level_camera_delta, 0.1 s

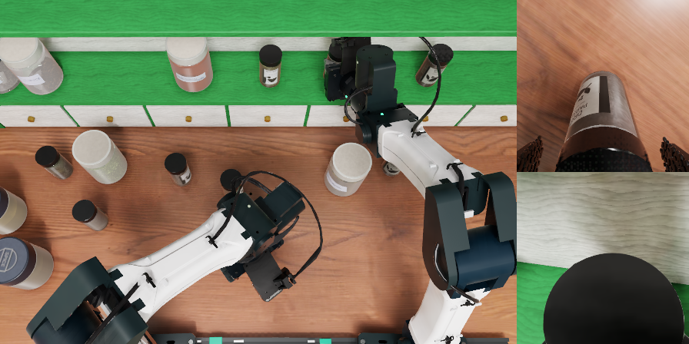R 157 736 520, -21 46 86, 97 -1 24, 43. L -22 830 147, -2 100 -1, -81 -2 -59, 72. Camera 906, 0 93 36, 100 0 0

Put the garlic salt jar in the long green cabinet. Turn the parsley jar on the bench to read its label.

R495500498501497501528 L500500500500500500501
